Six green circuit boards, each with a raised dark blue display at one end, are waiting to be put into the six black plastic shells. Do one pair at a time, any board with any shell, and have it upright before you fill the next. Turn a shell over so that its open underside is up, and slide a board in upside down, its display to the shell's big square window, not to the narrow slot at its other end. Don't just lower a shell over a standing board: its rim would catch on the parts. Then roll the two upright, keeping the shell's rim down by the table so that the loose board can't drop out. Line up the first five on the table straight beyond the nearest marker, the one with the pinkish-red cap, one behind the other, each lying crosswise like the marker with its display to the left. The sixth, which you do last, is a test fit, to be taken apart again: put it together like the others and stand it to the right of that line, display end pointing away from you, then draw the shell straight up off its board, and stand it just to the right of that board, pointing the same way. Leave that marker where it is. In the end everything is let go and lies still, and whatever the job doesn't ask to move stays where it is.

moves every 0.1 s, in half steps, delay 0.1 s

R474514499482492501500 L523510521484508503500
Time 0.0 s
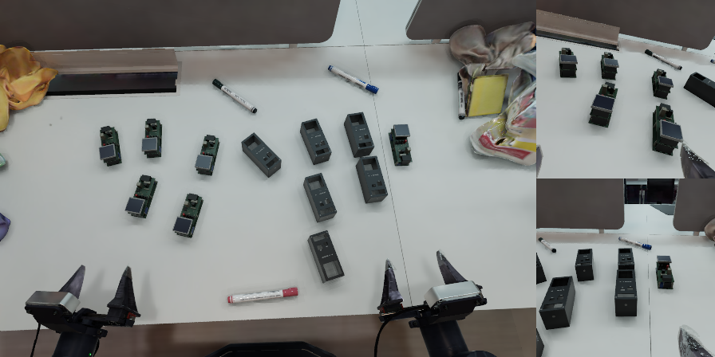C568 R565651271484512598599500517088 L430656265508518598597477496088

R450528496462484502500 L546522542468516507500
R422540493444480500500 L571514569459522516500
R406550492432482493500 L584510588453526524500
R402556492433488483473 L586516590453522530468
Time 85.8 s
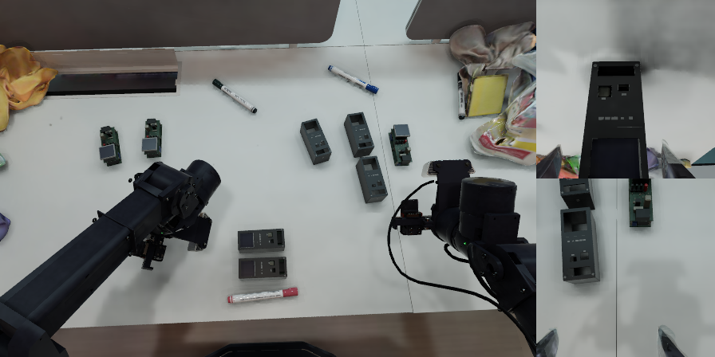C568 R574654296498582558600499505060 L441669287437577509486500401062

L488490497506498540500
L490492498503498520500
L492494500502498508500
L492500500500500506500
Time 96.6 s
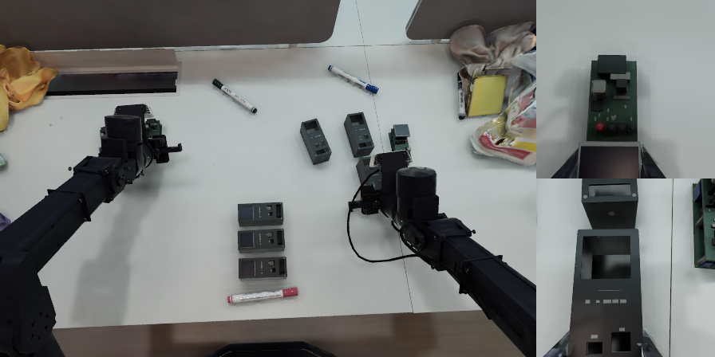C568 R561676314490578562599501515039 L433678339492579561599502510034

R500444448445518532490 L497432430456528546490
R499462430430526537490 L496450412444538554490
R496478420424530539490 L492468406438542555490
R496488418422534539490 L488478403436544555490
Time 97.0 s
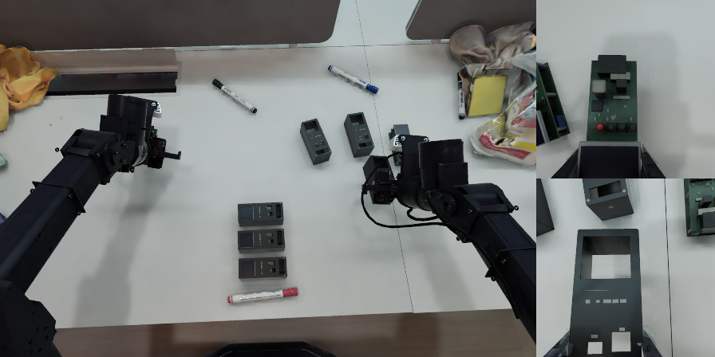C568 R561666307479591535597524496039 L433666327478589540594531484034

R495484422424538537490 L488482405436548553490
R493480426426542535490 L488484407436550551490
R491478428426544535490 L486478411436552549490
R491478428428546533490 L486478415436552547490
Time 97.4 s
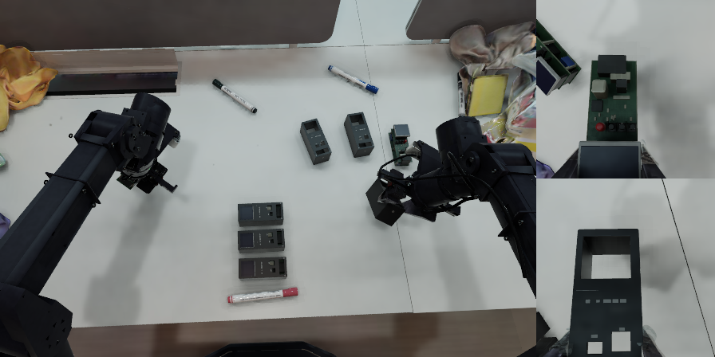C568 R562662296464593501585533458039 L433663311458589515570543443034

R491478430429546531490 L486480415434554545490
R489480433429548529490 L486482415436556545490
R489482437429550529490 L486482417436558543490
R489500441433548527490 L487498423438556541490
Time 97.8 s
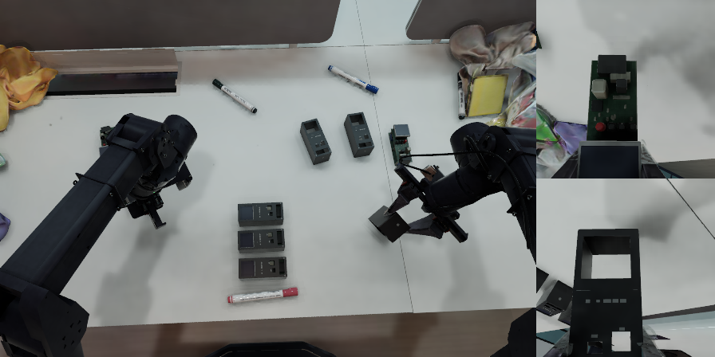C568 R561660286445581478561521424039 L432661297438579500534527410034

R488520447437546525490 L485510431440554539490
R490534464455532518490 L488528453457538528490
R491536480471520513490 L491536474471524519490
R492526492488510507490 L492530492485512511490
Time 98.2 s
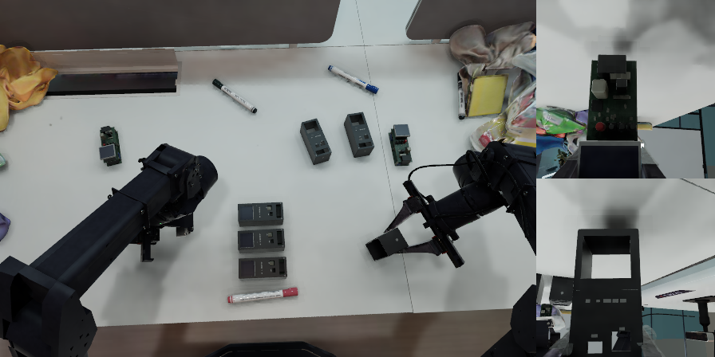C568 R561667279432567470542502409039 L431667288426567497508504400034

R492518494492506506490 L494524494490506508490
R494506494494504504508 L494508496494504506508
R494500492494502506500 L492502496496502506500
R494500492496500504524 L492500494496502506524
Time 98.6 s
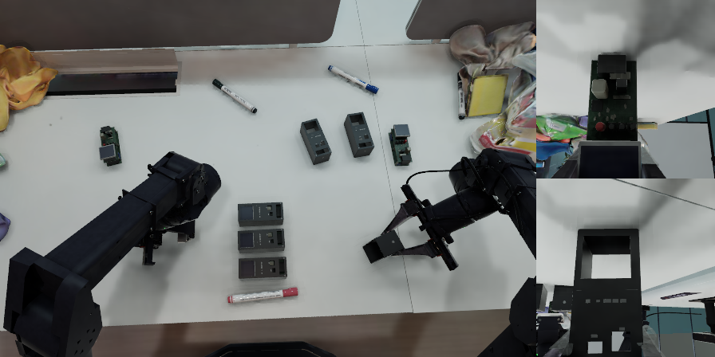C568 R561669279431566471540501408039 L431670288425566497506502400034

R494500492494500504524 L492500494496502506524
R494498492500500492514 L494500494496502490515
R492496490505500480500 L492502494497502476500
R494498494516500457500 L496502496500502450500
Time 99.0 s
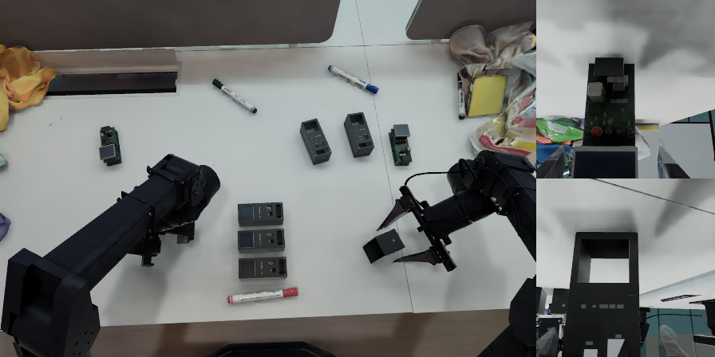C568 R560670279435571472541502409062 L430671287429570498505502400057

R498502496523502441500 L498506498501502432500
R500506500527504431500 L502508500502504420500
R504508502529506427500 L506510502502506416500
R506506502529508427500 L510510502502508416500
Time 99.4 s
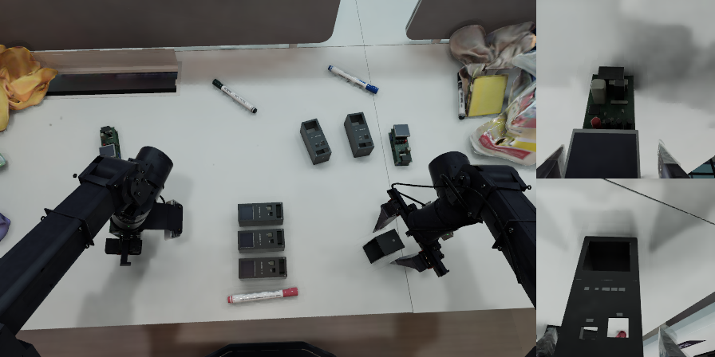C568 R558671278470594487543501410062 L428671287469595499507501400057

R508504502531508427500 L512508501504508416500
R508502502531508427500 L512506499504508416500
R510500502533508425500 L514502499506508414500
R512498503533508425500 L514500497506506412500
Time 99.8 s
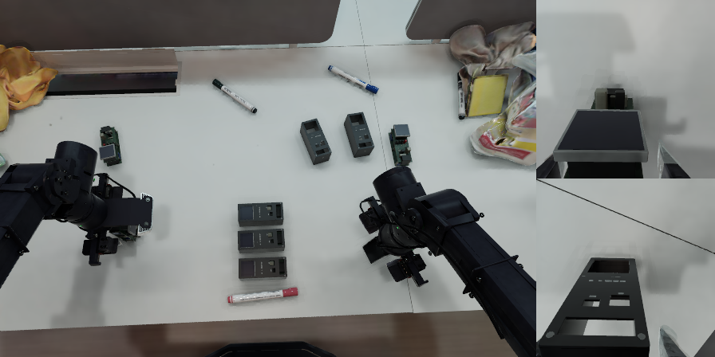C568 R557672278515599507543500410062 L427673287520598502507501400057

R514496501533508423500 L516500495504506412500
R514496499533508423500 L516498493504506412500
R516492499533506423500 L516490497506506410500
R514486503533504431500 L514486497506504418500
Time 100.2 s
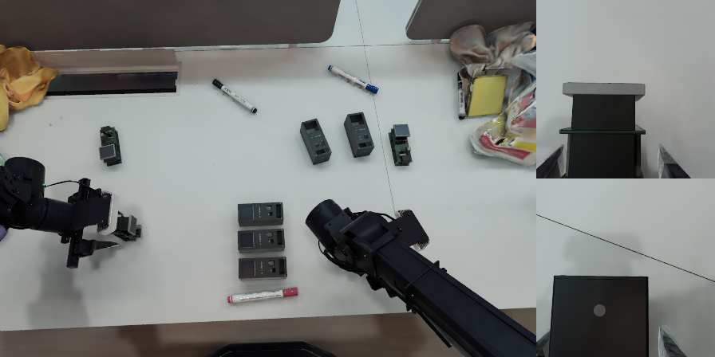C568 R557673278557578525541499409062 L426675287567574503506499400057

R512484503531502439500 L514484497505502428500
R512484503520502463500 L512482499506500456500
R512484501509500482500 L512482499505498478500
R510484502504500492500 L510482500502498490500
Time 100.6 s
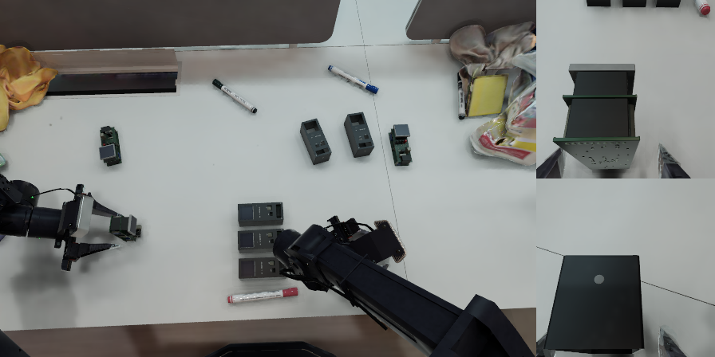C568 R557672278574559532539500408062 L426675287585553504505501400057

R508488502502498492500 L508486500500498492500
R508490502502498492500 L508486500498498492500
R508490502502498492500 L508488500498498494500
R506494500 L506492500
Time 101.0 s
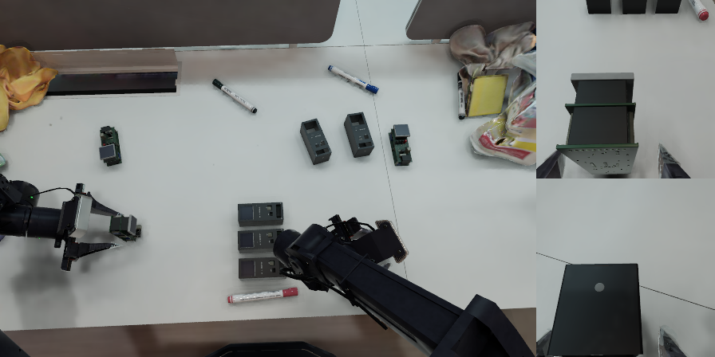C568 R558671278575558533540501408062 L427673287586551505505501400057

R502496500 L504496500
L502496500
hold
hold
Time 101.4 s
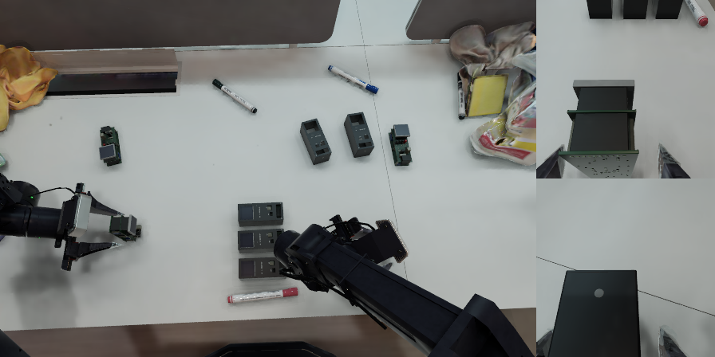C568 R559670278576556533540500408062 L427673287586550505505500400057

hold
R502500504500500502460
R504500506498500502460
R502500506500500502460
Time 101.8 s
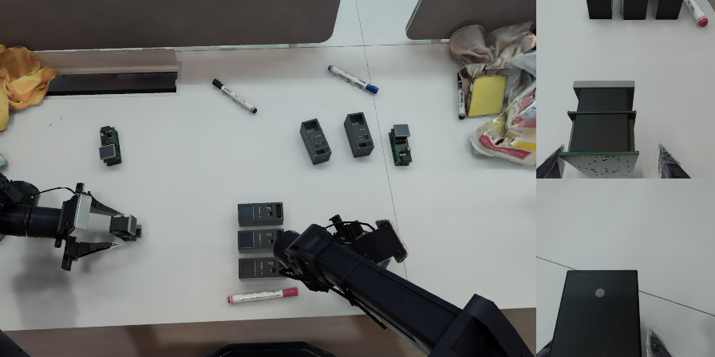C568 R559671278576556533540500408039 L427673287586550505505500400057

R502500504500500502461
R498476502492500504461
R494454500484502505461
R486454491457504516490
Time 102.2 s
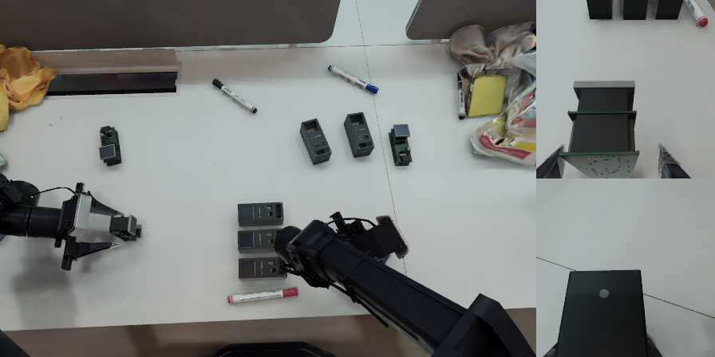C568 R557665280574561529540495408039 L427673287586550505505500400057

R479470483431506525490
R473488481422502541490
R469502477424498551490
R463506478433492563490
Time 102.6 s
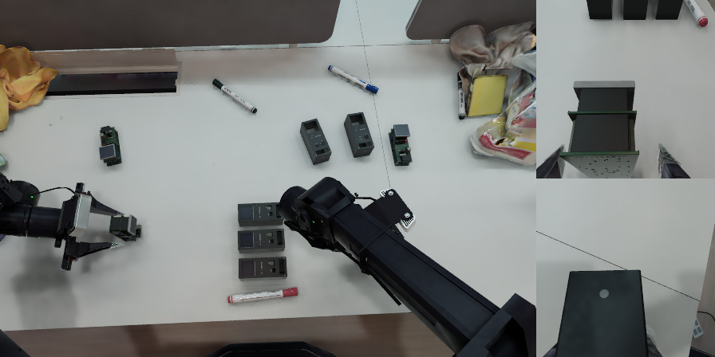C568 R553662278555583496543468416039 L427673287586550505505500400057

R459508480441488571490
R455510484447486576490 L498500502500500500460
R453508486452484580490 L498500506500500498460
R451512486458482582490 L498502504500500498460
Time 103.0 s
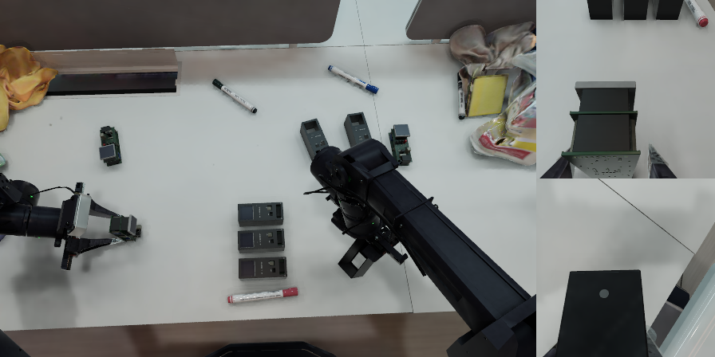C568 R547664276520594472561465428039 L427672287586550505505501400034

R448512488462482586490 L500504500500500498467
R450532494474484583490 L514488497504508504467
R452550496486488579490 L528472495510516508467
R464556500497494558490 L563462487521540519490
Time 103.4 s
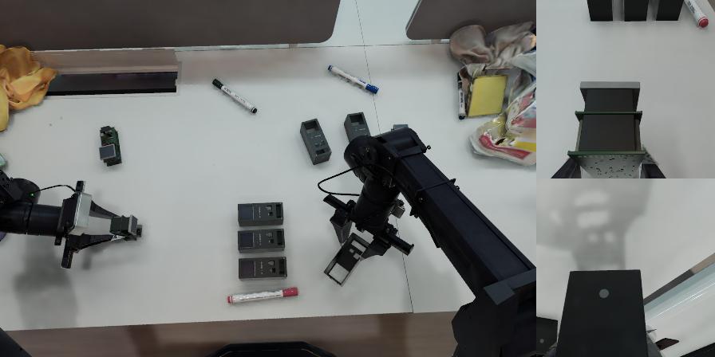C568 R541670274480586453578485440039 L430670287586552502501503400034

R472554507504496538490 L587462480531556527490
R480538507505498522490 L599468476539566532490
R484524507503500514490 L595474480543568530490
R486510505502502510508 L591480484545566528490
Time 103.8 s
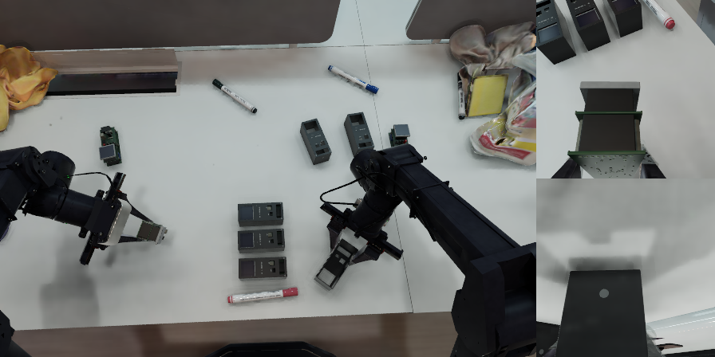C568 R539679274470583453581496441039 L451662283570569481454523414034

R488504505502502508500 L593480486549566526490
R488504505502502508518 L595476488551564522490
R488506503502502508518 L596476492553564520490
R490470502502502508510 L598476492557562517490
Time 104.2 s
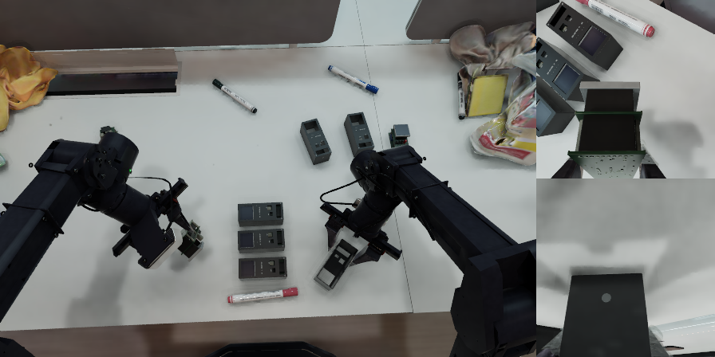C568 R539680274470583454581497441056 L469658279552582479423535447034

R492434502504502508500 L600474494559562515490
R517426515530488509500 L606470497564558509490
R543438526554478510500 L614470499566558505490
R562456541568470505500 L622470499568554501490
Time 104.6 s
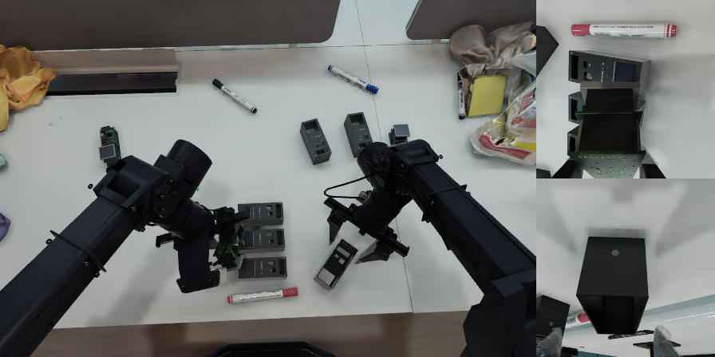C568 R542669276468588466584509447056 L490653275541591492409540497034

R564464549574466499500 L628470500570550499490
R564468549576464493500 L632470502574544493490
R564466551577464487500 L636470502575540487490
R566466553575466479500 L630496506569530485490
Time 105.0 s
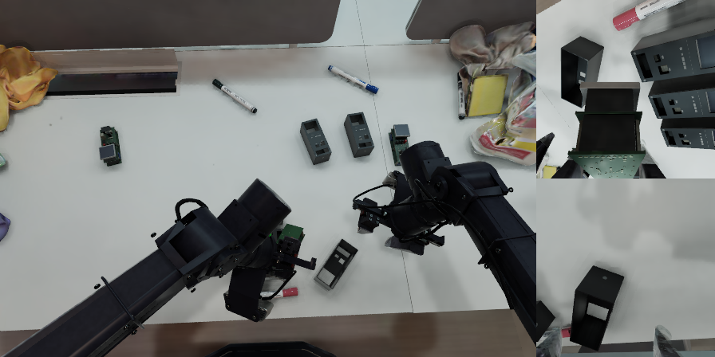C568 R555663283476597503593524473056 L515650271544589516416534543034

R566464555575468475500 L626520508563522481490
R566462555573472469500 L587544514545510486490
R566460557572474465500 L557550519531504487490
R554464550557480468500 L529536523520498491490
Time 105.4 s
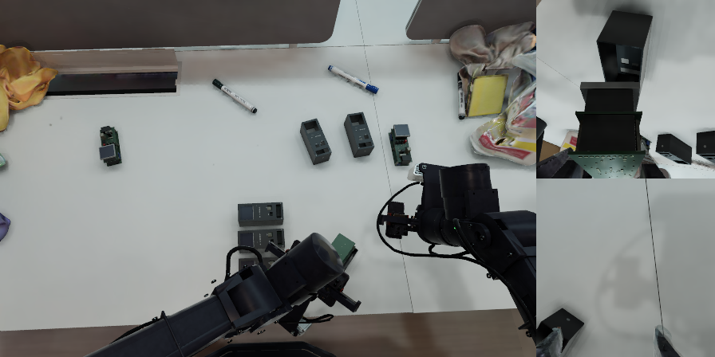C568 R568658290490591541599511499056 L531660268552580531425526561034

R542466542545486474500 L519524523514496493490
R519476529527492485500 L515504517510498492490
R507484518514496495500 L511496515508498494490
R499490512508498500500 L509490512508498494490
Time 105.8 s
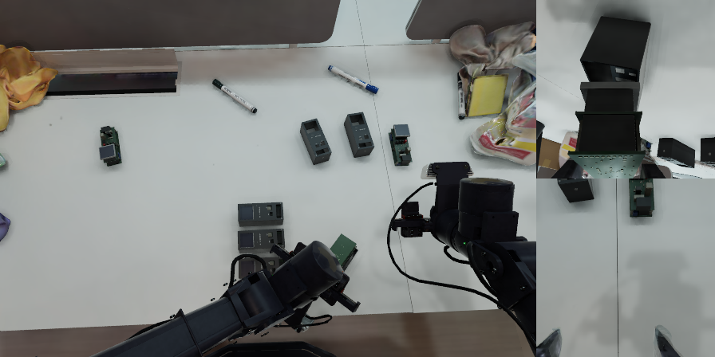C568 R574655294498584555600499505056 L532664270553578534425525561034

R498490510508498502500 L507490512506498496490
R498490510508498502500 L507490512506496496490
R498490510506498502500 L507490512506496496490
R498492508 L508490510506498496490
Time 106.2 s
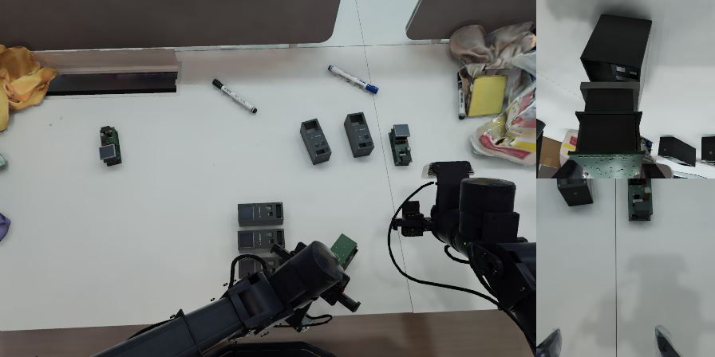C568 R574654295498583556600499505056 L533664270554577535425525561034

R498494506 L504494508
R498496504 L502496504
hold
hold
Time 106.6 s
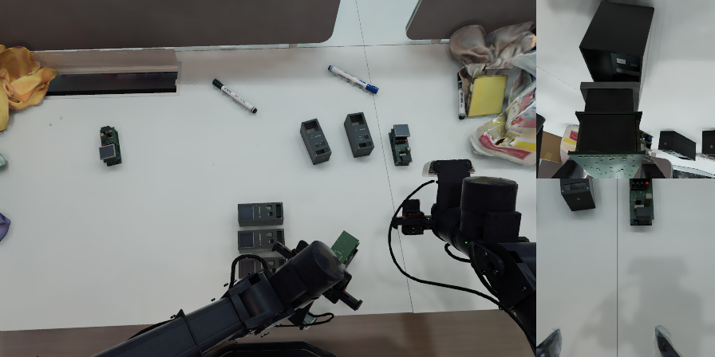C568 R574654296497582557600500505056 L533663271554576536425524561034

hold
L502504498
L504508496500498500490
L506512492
L504514490498498500490
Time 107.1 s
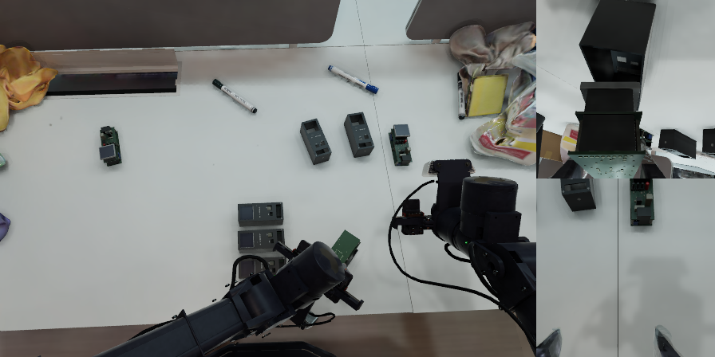C568 R574654296497582557600500506056 L534663271554575537425524562034

L500518494
L498522496
L492518500
L484510501
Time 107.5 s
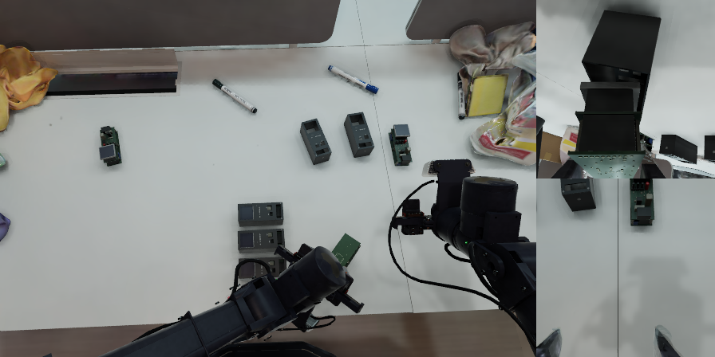C568 R574654296497582557600500506056 L534666270554576537425524561034

L486510501
L490510498498498502490
L496510496
L496514494
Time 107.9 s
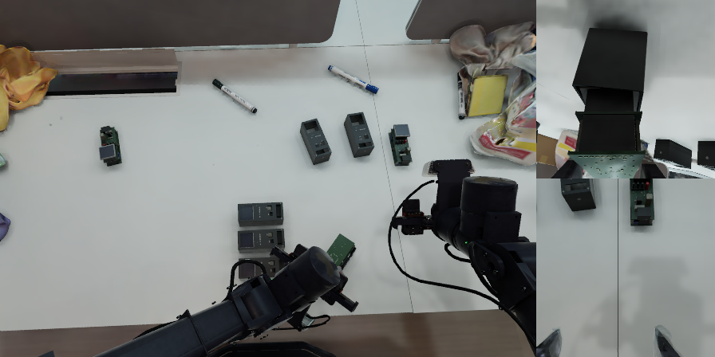C568 R574654296497582557600500506056 L533668270553576537424524560034

L498514492502500508490
L500512492507498516490
L502508492511496523490
L500508492511496525490
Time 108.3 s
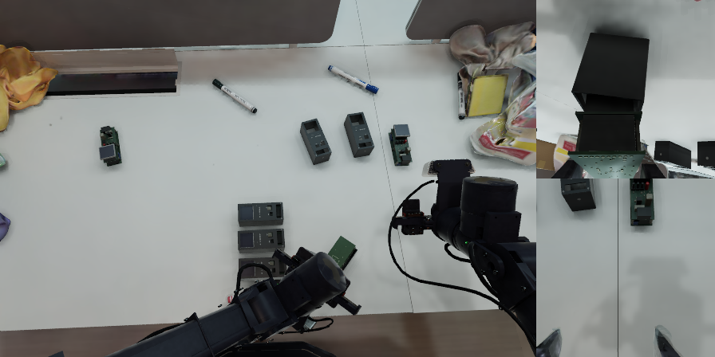C568 R574654296497582557600500506056 L534669269548578541422516560034

L496510494511496525490
L494512494511496525490
L494516496505498518490
L494518498499498512490
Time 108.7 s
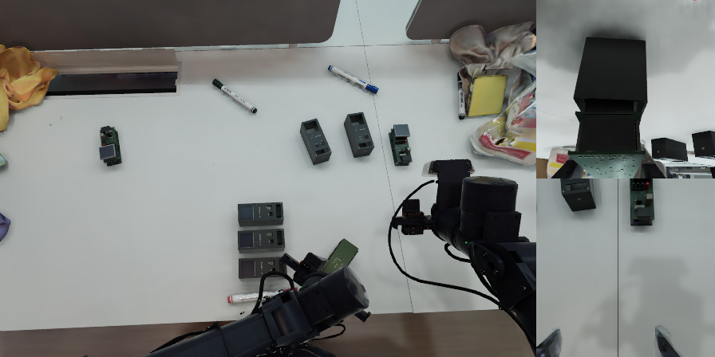C568 R574654296497582557600500506056 L535670268537580547420503559034

L494520498496498508490
L496520498496500506490
L494514498496500506490
L494508498
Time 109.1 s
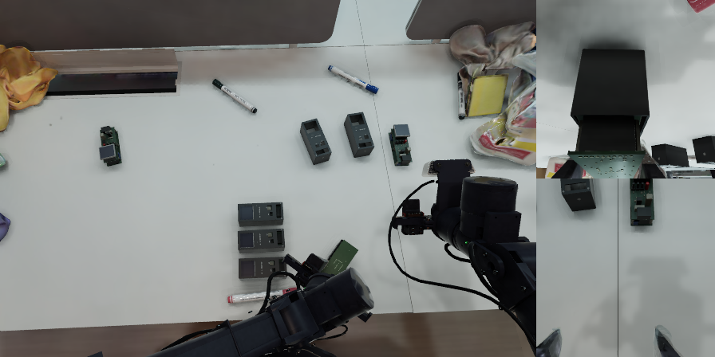C568 R574654296497582557600500506056 L535673268535582546420501559034

L494504498
L494506498
L494506498
L494506498
L496504498
L496504498
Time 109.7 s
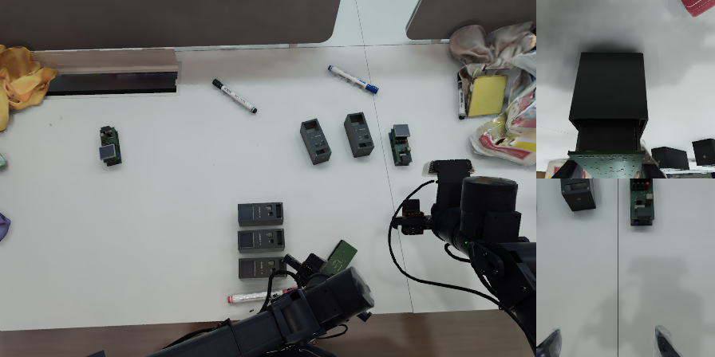C568 R574654296497582557600500506056 L535673268534583545420501559034

L498502498
hold
hold
L500502500500500500528
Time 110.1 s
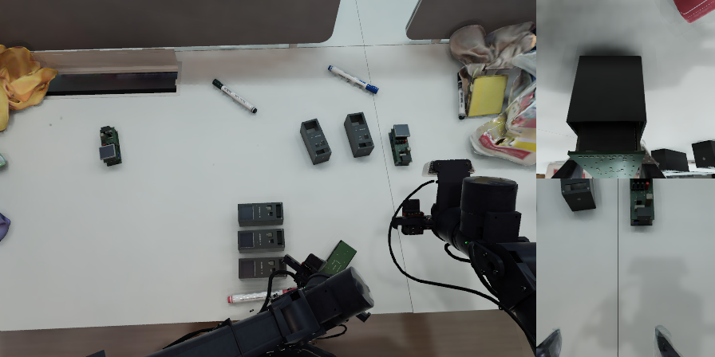C568 R574654296497582557600500506056 L534673268534583545420501559034

L500500500500500500528
L500500500500500500524
L500500500500500500506
hold
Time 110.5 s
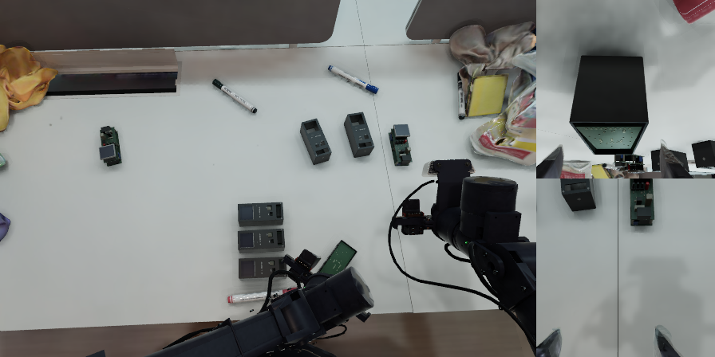C568 R574654296497582557600500506056 L534673268534583545420501559061

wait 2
L498514496502500498500
L496528494
L496530494504500498500
L500522496506500496500
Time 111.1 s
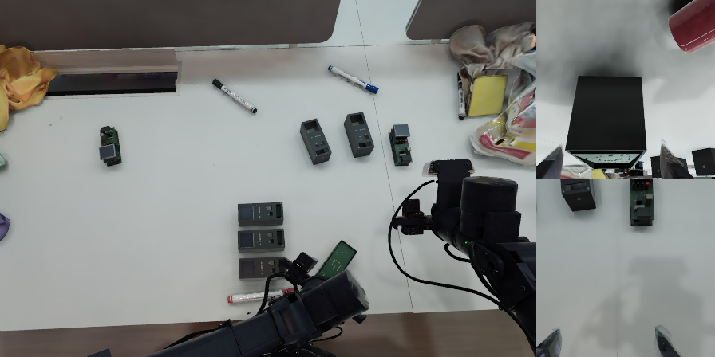C568 R574654296497582557600500506056 L533678267534583545420501560061

L502512498504500498460
L502502500502500498460
L502498500502500498460
L502498500502500498461
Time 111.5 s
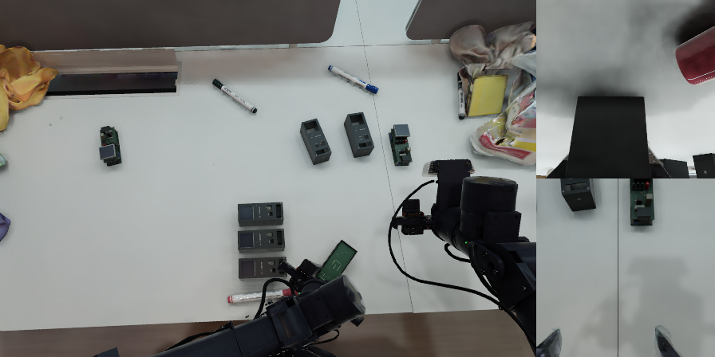C568 R574654296497582557600500506056 L533679267534582546420500560039

L502468500502500498461
L502438500502500498461
L482402501492498502490
L464384504484496503490
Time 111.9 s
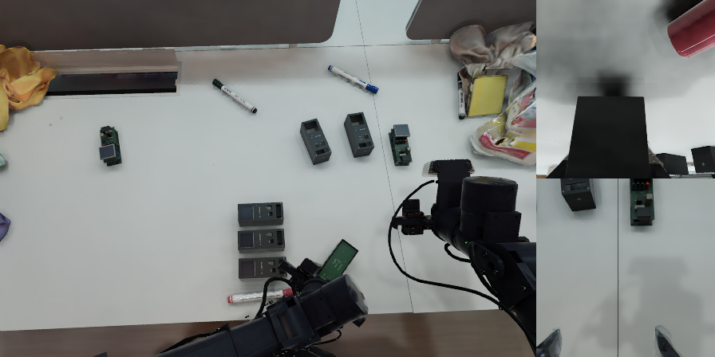C568 R574654296497582557600500506056 L532668267534583543420502559039

L414412504462484510490
L374446502441476515490
L354470500429464517490
L356472496427458515490
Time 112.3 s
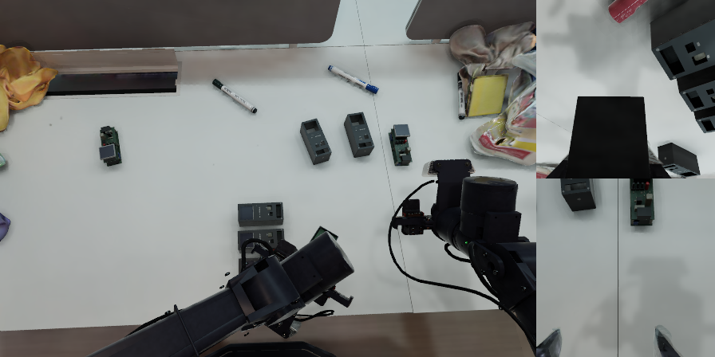C568 R574654296497582557600500506056 L513657270523595521411512544039

L368472490428454507490
L376476487428450503490
L385482485432444499490
L391480485434442497490
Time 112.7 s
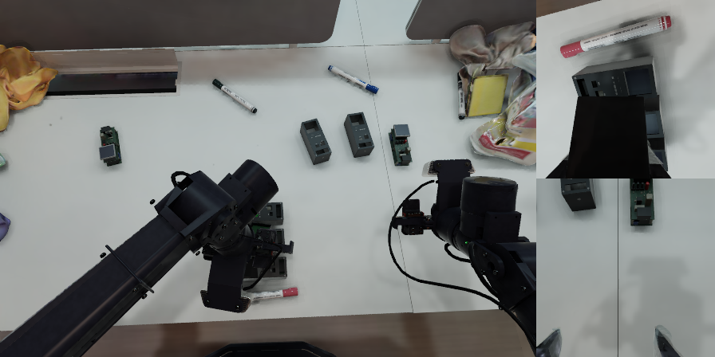C568 R574654296497582557600500506056 L489652271520597487402521504039

L396478487445436486490
L398478490455432476490
L404474494463428472490
L412474498465426468490
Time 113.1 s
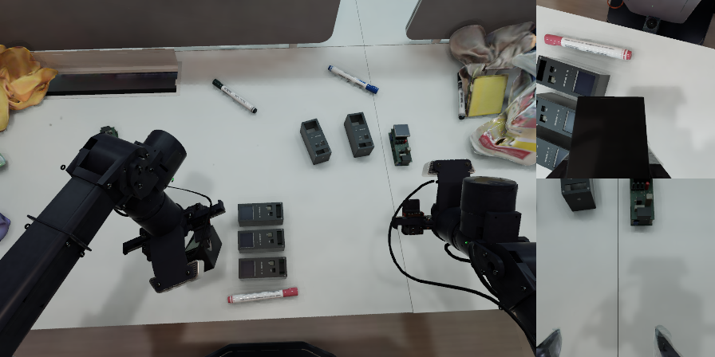C568 R574654296497582557600500506056 L465649272544586474418527449039

L416482498465426466490
L418484498467426467490
L428500501463430466490
L436514501459434466490
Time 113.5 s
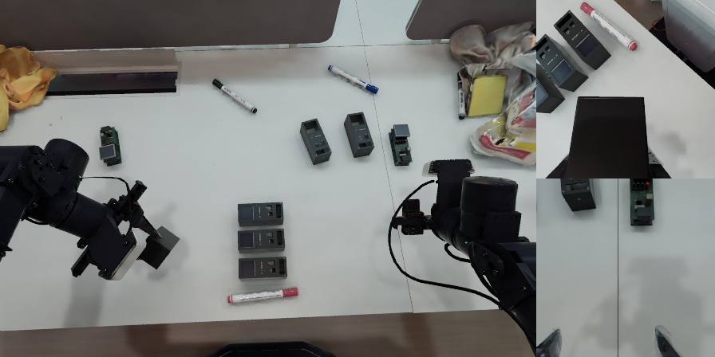C568 R574654296497582557600500506056 L449649273566574485452525416039

L468552499453460472490
L496580496449482478490
L512578495463496484490
L508558498478496491490
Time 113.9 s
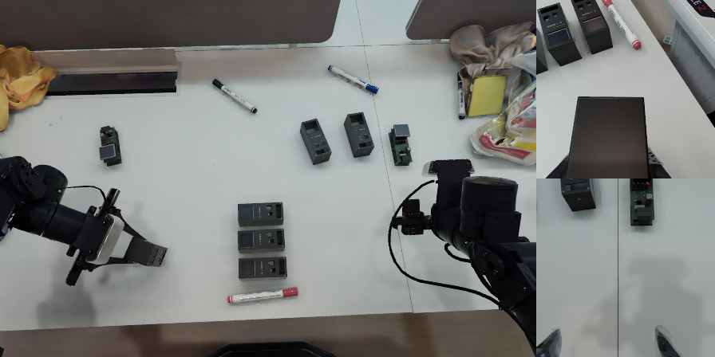C568 R574654296497582557600500506056 L444663273576560477469503405039

L508534498490496494490
L508522498494498494490
L508508498496498494508
L508504496
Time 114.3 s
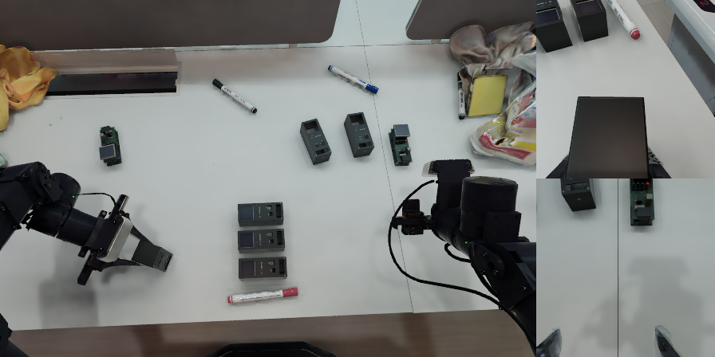C568 R574654296497582557600500506056 L444668274577559477471500404039

L508504496498500496525
L504506494498500498524
L504502492500500510514
L504498492503500522500
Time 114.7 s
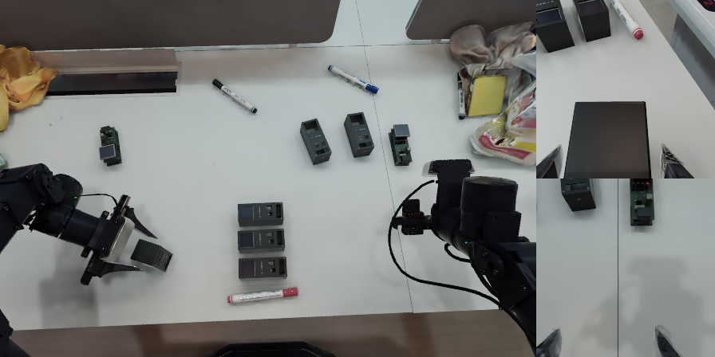C568 R574654296497582557600500506056 L445670273577560477471501404062

L506496496512500545500
L504498498517498561500
L504500500521496571500
L500504502523494573500
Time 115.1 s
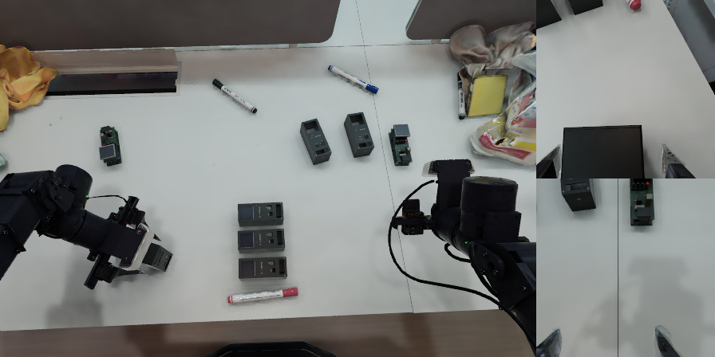C568 R574654296497582557600500506056 L446669273550585485468502405062

L498504502523492575500
L496502504523492575500
L496498504525492575500
L494498502525492575500
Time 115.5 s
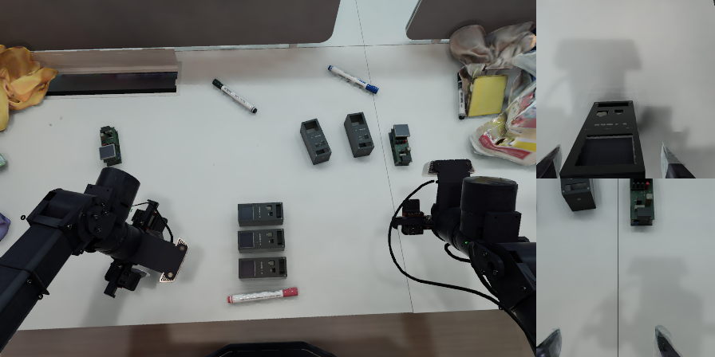C568 R574654296497582557600500506056 L448669272504600499467500405062

L494496500525492575500
L492496500525492575500
L490492500525494577500
L490488500527494577500
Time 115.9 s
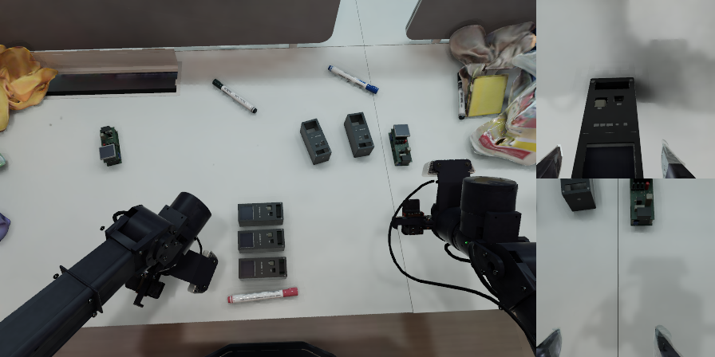C568 R574654296497582557600500506056 L449670272452587515468499405062

L492486498525496569500
L490486500523496561500
L490486502514498537500
L490488502507498516500
